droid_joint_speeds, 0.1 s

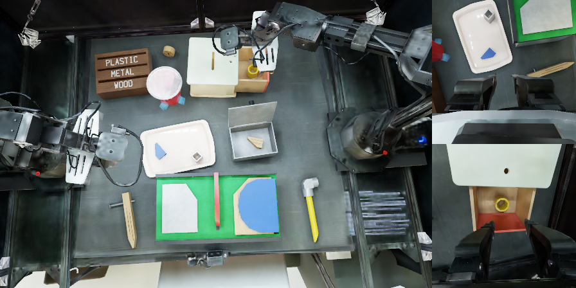R joints -35 3 15 -7 63 -32, 240 -157 134, 18 5 -98, 98 1 18, 45. L joints -11 -31 32 1 71 -2, -42 221 215, -5 -30 -95, -99 17 0, 22. Camera -168 -18 852, 21 -1 -98, -6 -100 -1

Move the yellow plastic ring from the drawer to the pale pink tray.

[0.02, 0.02, 0.16, -0.05, -0.15, 0.03, 0.32, 0.00, 0.00, 0.00, 0.00, 0.00, 0.00, 0.68]
